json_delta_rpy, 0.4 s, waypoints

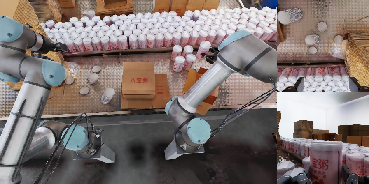R 566 -493 148, 64 77 -4, 77 -64 0, 65. L 371 373 423, 50 1 -87, 0 100 1, 88. Camera -190 -13 1020, 47 0 -88, -5 -100 -2

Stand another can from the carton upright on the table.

{"right": {"position": {"x": 33.1, "y": -1.5, "z": -68.7}, "rotation": {"roll": 1.8, "pitch": -1.5, "yaw": -5.1}, "grip": 0.28}}
